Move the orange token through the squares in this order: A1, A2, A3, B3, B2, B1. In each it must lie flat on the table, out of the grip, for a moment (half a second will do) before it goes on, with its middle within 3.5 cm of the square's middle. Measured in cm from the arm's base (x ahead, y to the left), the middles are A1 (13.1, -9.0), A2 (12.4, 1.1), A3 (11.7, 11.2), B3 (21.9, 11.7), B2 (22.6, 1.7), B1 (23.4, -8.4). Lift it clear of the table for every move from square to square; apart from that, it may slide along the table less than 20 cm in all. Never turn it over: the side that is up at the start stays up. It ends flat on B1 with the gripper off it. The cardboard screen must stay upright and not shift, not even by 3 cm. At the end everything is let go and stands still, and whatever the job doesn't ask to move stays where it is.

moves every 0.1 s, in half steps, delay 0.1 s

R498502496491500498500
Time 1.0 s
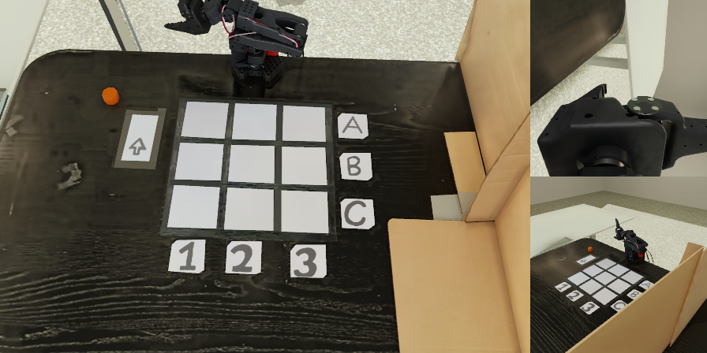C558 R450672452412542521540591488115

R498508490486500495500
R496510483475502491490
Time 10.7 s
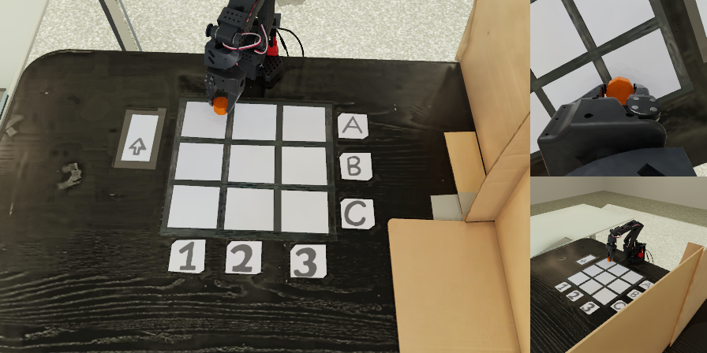C558 R484688408494598483591498458029

R545504500497464500490
R543510500497464500490
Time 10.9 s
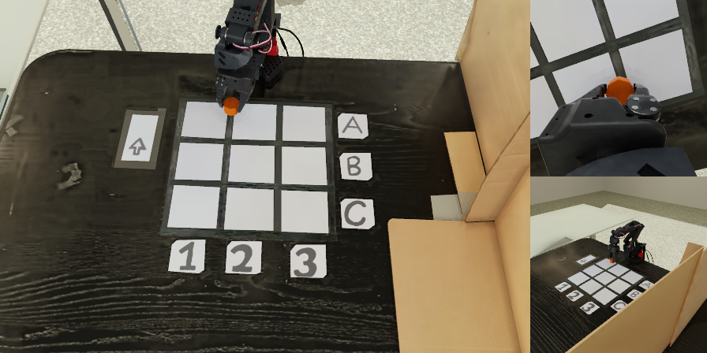C558 R489688408497598482596498471029

R541516502500464500490
R523512499497480500490
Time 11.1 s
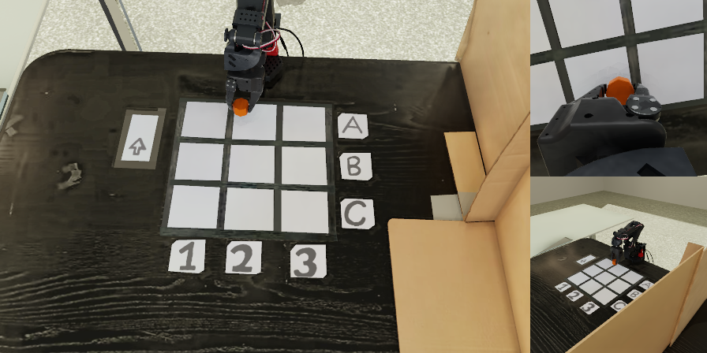C558 R494689409500599484599498484029

R514516496497488500490
R517522496497486500490
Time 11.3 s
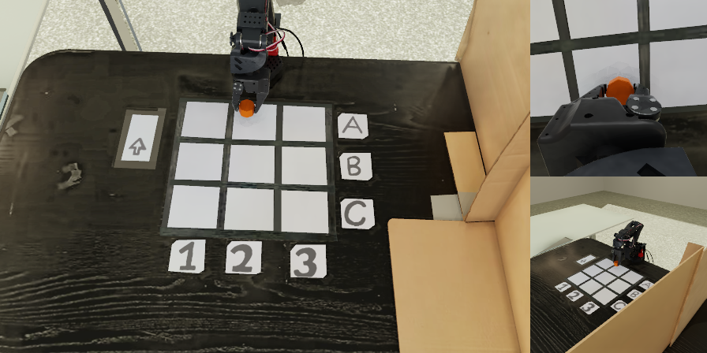C558 R496691409501599483600498491029

R517522499497486500490
R511516499499492499490
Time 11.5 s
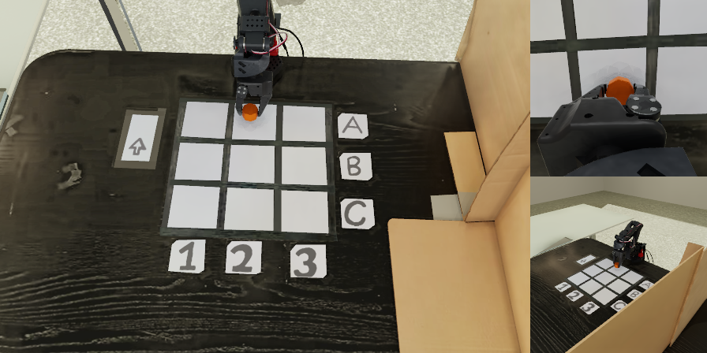C558 R498693408502598482600498497029

R506514500500496500490
R503514500
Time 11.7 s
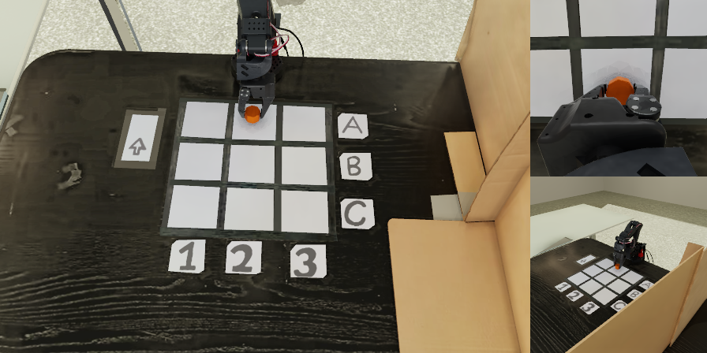C558 R499694408502598482600498499029

R501512499
R501508499
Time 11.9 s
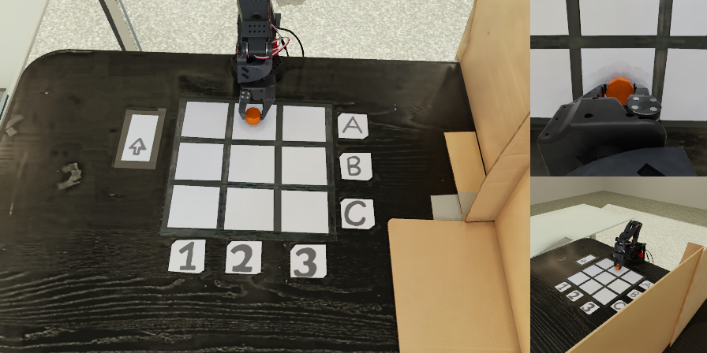C558 R499695408502598482600498500029

R500504500
R506502500497494500527
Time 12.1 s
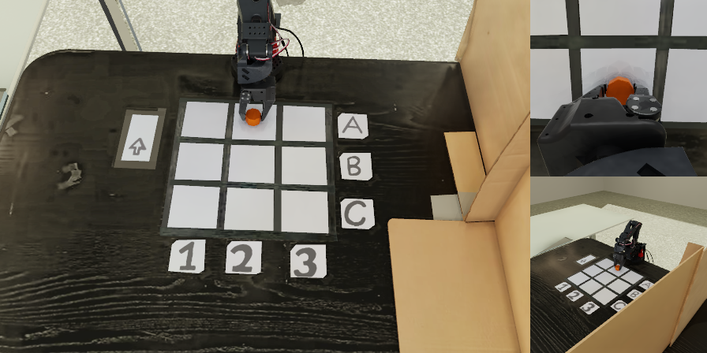C558 R499696408502598483600498500029

R513500498497488500527
R513498498497488500520
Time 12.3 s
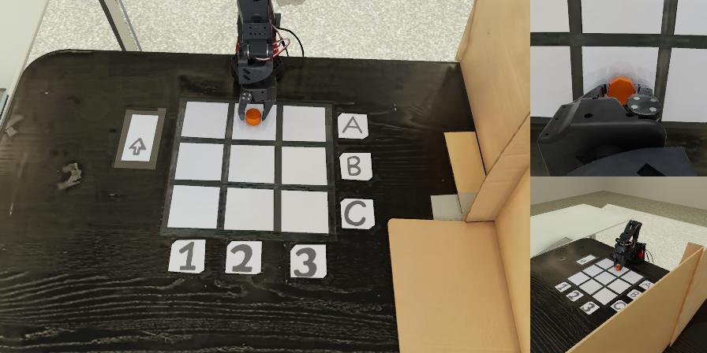C558 R500696409503599483600498503042

R505500497497494500505
hold
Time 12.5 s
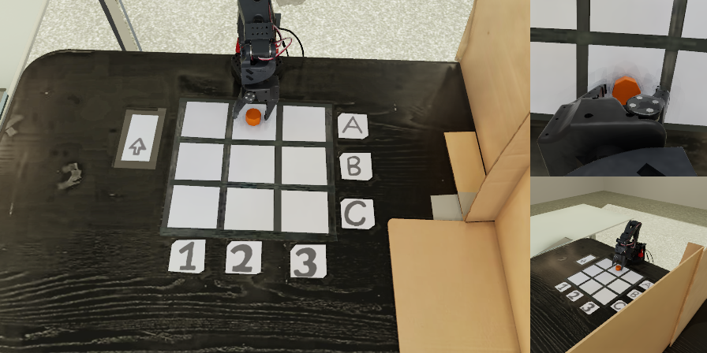C558 R501696409503599483600498506054

hold
R501498496
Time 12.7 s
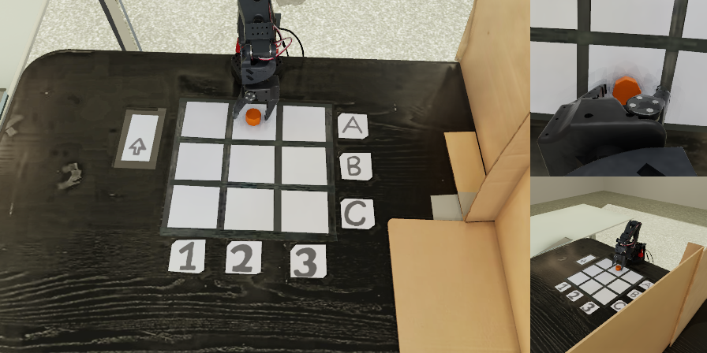C558 R501696409503599483600498506054

R501498496
hold
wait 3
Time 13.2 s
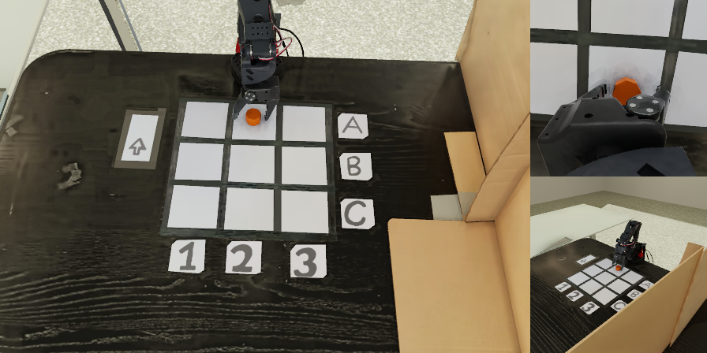C558 R501696408503598483600498506054

R494500500500506500485
R487500502500512500485
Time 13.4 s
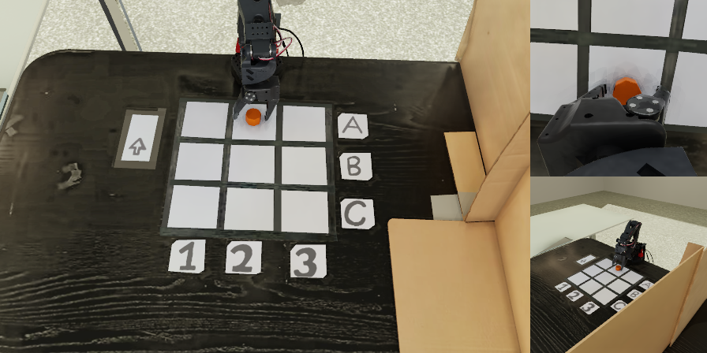C558 R501696408503598483600498506052

R487500502500512500467
R487500502500512500475
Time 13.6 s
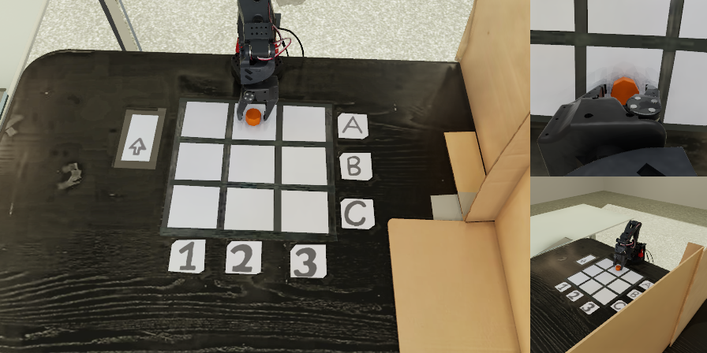C558 R500696408503598482600498504038

R493492502500506500484
R497486503500502500489
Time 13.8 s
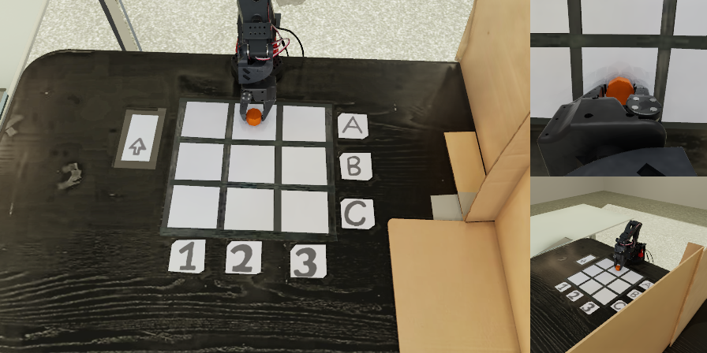C558 R499696408502598482600498501029

R511474502503490500489
R523462499500480500489
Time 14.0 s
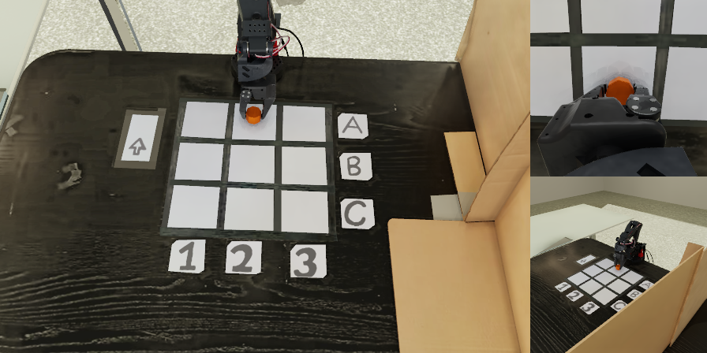C558 R499695409503598482600498501029

R532464497499470499490
R537474498500466500490
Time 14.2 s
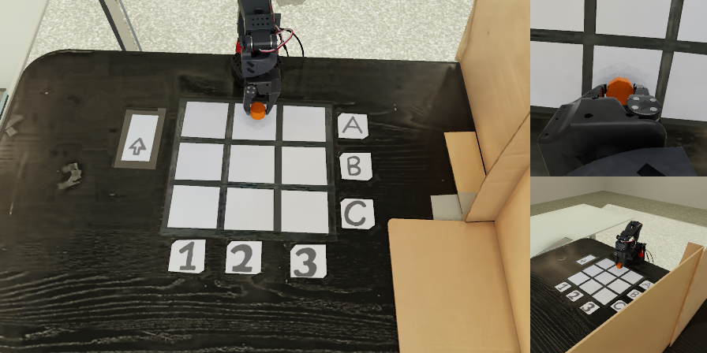C558 R502691408504598482599498510029

R541484499500466500490
R543492500500466500490
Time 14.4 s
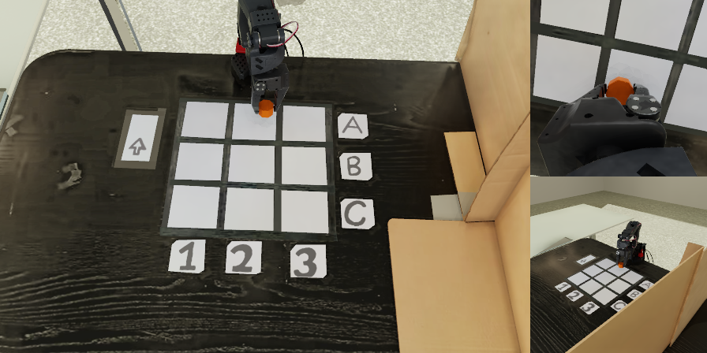C558 R507688408507598481597498523029

R544498502501464501490
R545500500501466501490
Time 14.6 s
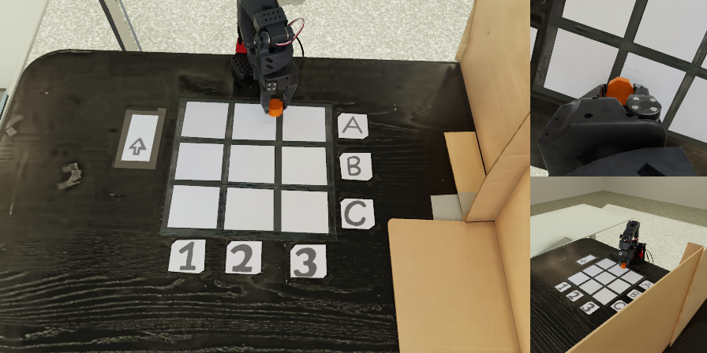C558 R511688408509598483594498535029

R549510499501466501490
R549518499501468501490
